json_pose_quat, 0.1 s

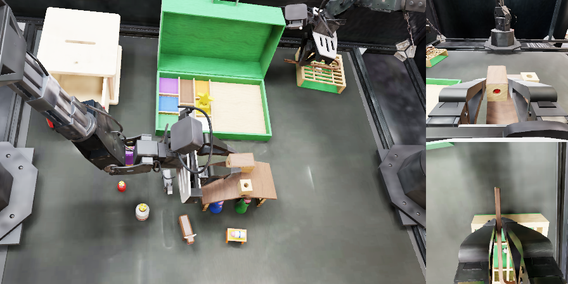R 323 -223 54, 0 16 -99, 99 -14 -2, 5. L 15 9 116, 3 -99 -12, -100 -3 0, 28. Camera -260 191 700, 46 -21 -86, -10 -98 19
{"right": {"position": [0.323, -0.223, 0.054], "rotation": [0.059, -0.753, -0.653, -0.054], "gripper": 0.005}, "left": {"position": [0.015, 0.009, 0.116], "rotation": [0.462, 0.538, -0.520, 0.476], "gripper": 0.028}}

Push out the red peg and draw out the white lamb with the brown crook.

{"right": {"position": [0.299, -0.230, 0.077], "rotation": [0.057, -0.754, -0.652, -0.061], "gripper": 0.000}, "left": {"position": [0.014, 0.011, 0.114], "rotation": [0.461, 0.538, -0.522, 0.475], "gripper": 0.015}}
